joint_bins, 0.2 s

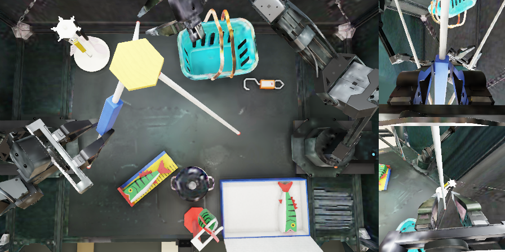R joints -41 27 -40 51 65 -96, 274 80 366, -21 87 -44, 73 44 52, 30. L joints -34 -35 29 67 76 -77, 37 163 399, 60 -72 -35, 76 65 -1, 20. Camera -1 3 888, 9 -1 -100, 0 -100 1

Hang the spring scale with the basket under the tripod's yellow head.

128 128 128 128 128 128 126 128 128 128 128 128 128 0
